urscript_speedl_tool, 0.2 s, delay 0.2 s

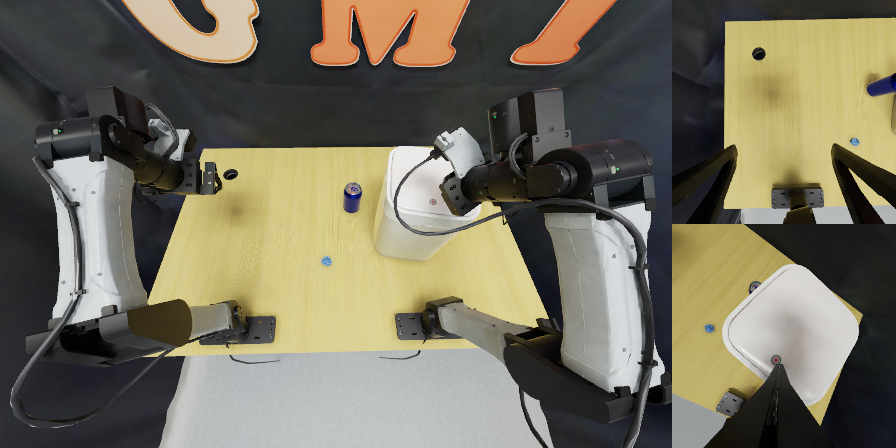R 223 378 301, -13 81 57, 82 -23 52, 0. L -316 425 344, 0 89 46, 100 0 1, 98. Camera 738, 1 87 50, 100 -1 0

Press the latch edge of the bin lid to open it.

speedl(in_tool([-0.049, -0.013, 0.089, 0.00, -0.06, 0.04]), a=5) # right
rq_move(255) # right
speedl(in_tool([0.000, 0.000, 0.000, 0.00, 0.00, 0.00]), a=5) # left
rq_move(0) # left
